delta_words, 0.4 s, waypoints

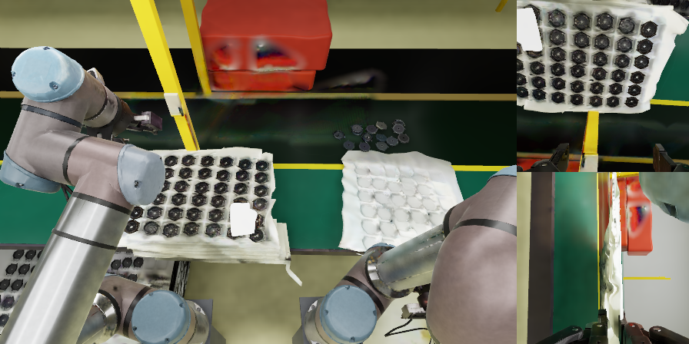R 443 860 291, -4 17 98, 3 -98 18, 13. L -296 522 481, -2 88 48, -100 -1 -2, 87. Camera 953, -1 82 57, 100 1 0

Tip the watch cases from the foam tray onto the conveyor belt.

R left 3 down 83 near 13 tipaway 10 cw 1 tipright 2 open 15
